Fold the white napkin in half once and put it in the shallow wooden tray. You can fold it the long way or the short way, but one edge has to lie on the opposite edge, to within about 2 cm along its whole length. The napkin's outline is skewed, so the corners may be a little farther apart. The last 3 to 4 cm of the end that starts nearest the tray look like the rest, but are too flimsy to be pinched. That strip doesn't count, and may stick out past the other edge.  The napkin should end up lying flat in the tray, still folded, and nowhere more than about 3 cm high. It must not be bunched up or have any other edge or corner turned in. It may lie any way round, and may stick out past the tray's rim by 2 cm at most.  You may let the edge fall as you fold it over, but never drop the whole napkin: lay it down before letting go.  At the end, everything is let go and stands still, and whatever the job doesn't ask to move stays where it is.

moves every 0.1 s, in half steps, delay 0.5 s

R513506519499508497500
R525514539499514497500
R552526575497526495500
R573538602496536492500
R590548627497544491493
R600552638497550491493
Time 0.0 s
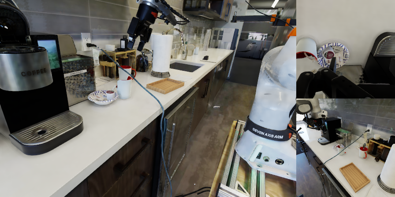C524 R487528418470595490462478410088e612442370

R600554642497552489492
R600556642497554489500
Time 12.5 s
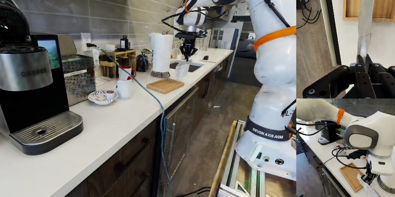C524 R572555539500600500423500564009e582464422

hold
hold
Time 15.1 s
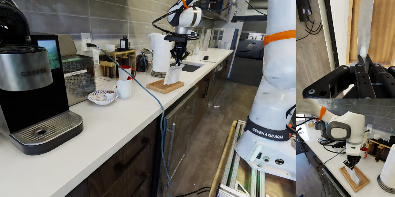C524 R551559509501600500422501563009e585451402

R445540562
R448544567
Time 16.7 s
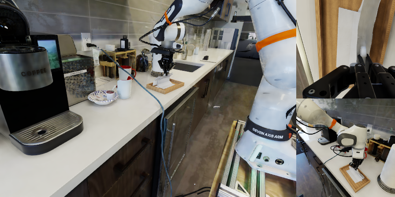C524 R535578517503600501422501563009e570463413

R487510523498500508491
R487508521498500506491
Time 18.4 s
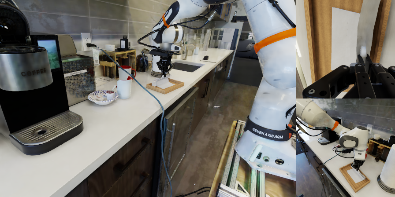C524 R532581520501600501423500563009e568467416

R497494497
R499494496
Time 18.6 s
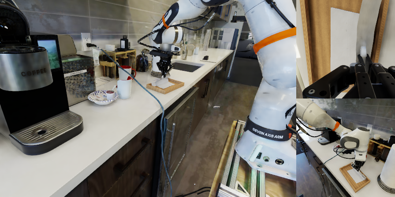C524 R532582521501600501423500563009e568468417

R499494496
R499494496
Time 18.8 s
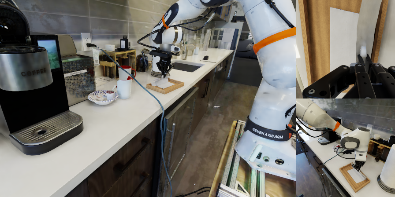C524 R532582521501600501423500563009e568468417

R497494495
R497494495
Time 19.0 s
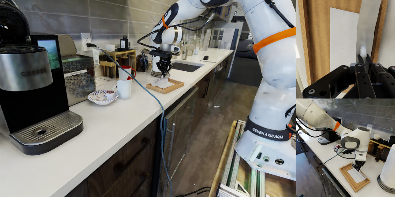C524 R532582521501600501423500563009e568468417

R499494497
R499496497
R499496497
R508496488
R519498481
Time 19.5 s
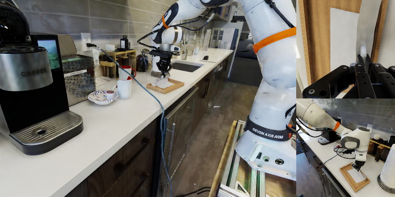C524 R532582521501600500423500563009e568468417

R533508468
R545518455
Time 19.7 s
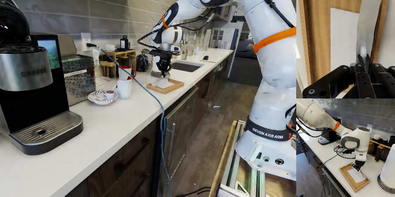C524 R532582521501600500423500563009e568468417

R548526452
R546528452
R536526459
R525524466
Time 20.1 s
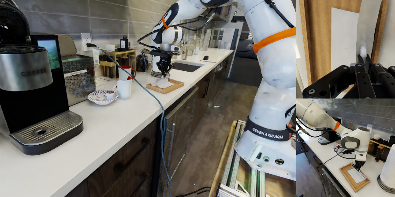C524 R533583521501600500422501563009e568468417

R517516474
R508510480
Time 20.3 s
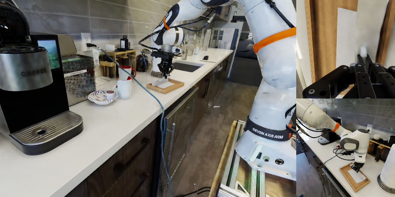C524 R536586518502600499422502563009e569467417

R505502485503498503521
R502496486503498503521
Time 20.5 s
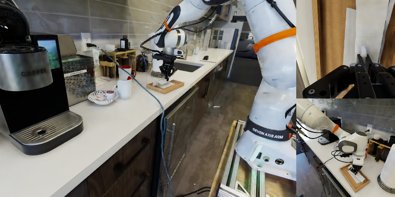C524 R539589516502600498422502563009e569467416

R500494487503498503521
R499494489503500503511
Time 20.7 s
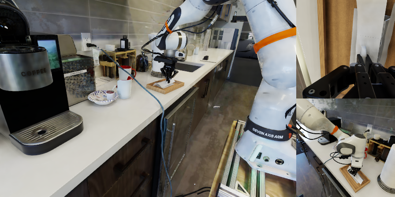C524 R541591515502600498423503563009e569467416

R499494489
R501494490
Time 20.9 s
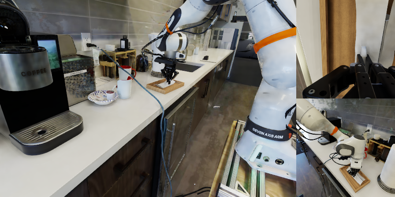C524 R541592514502600498422503563010e569467416

R501494490
R501494490
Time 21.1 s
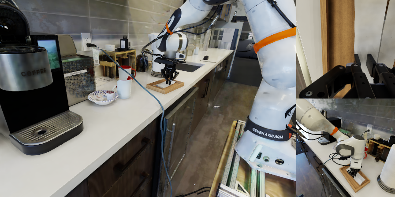C524 R541592514502600498422503563028e569467416

R502492488
R500492487
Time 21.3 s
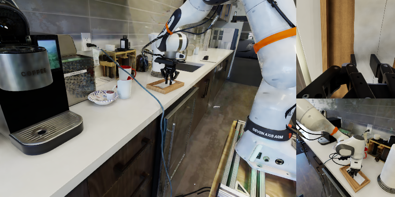C524 R541592514502600498422502563030e569467416

R499492489
R498494493
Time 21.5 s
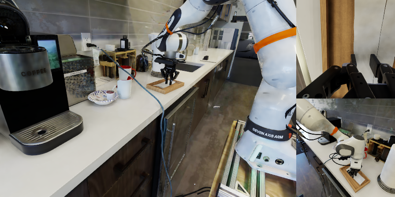C524 R541592514501600498422502563030e569467416

R497476495
R499456496
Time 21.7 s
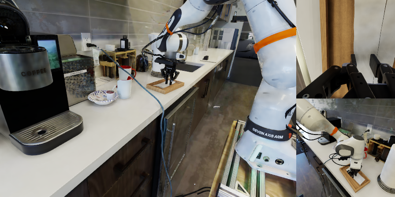C524 R541592514501600499422501563030e570466416

R496426492500498500517
R497402484501500498517
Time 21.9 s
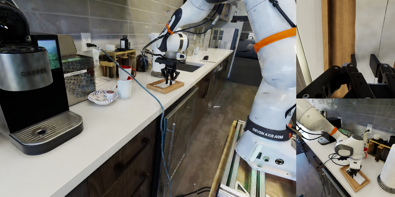C524 R541592514501600499423501563030e570465415

R495382475499500496534
R497372468497500495525
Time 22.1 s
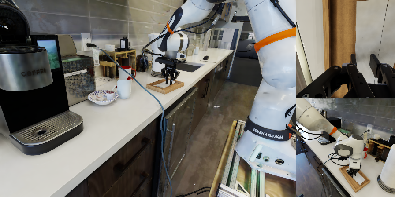C524 R541591513500600499422501563030e571465415

R496368465498502493538
R498368466496502492529
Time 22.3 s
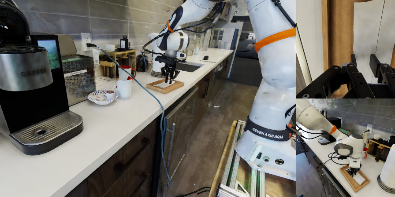C524 R540588514499600501422499563033e572463414

R506408475498504493520
R510446487499504491511
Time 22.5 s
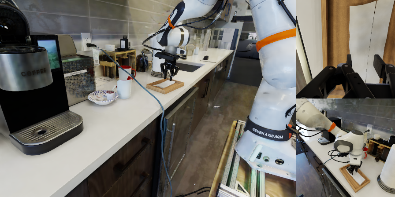C524 R538580513497600501422497562050e574460411

R516480497499504489500
R519500500497504489500
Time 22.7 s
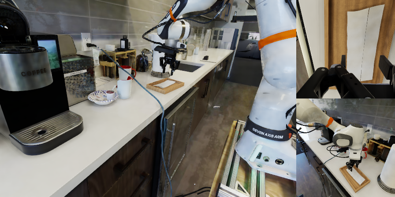C524 R536570511497600501421497562068e577457407

R516506501497504489500
R516504503499504489500
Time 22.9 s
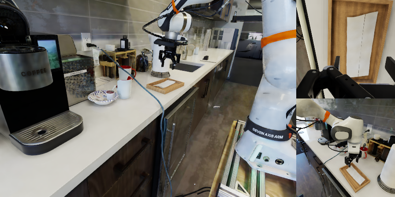C524 R535561509496600500421496561086e580454404

R515502505499504489500
R515502505499504489500
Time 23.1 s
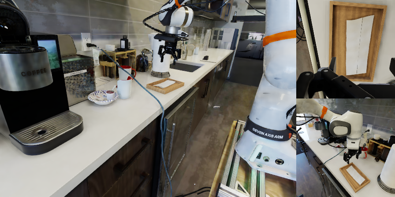C524 R535558508495600501421496561088e581453403

R515502505499504489500
R515502505499504489500
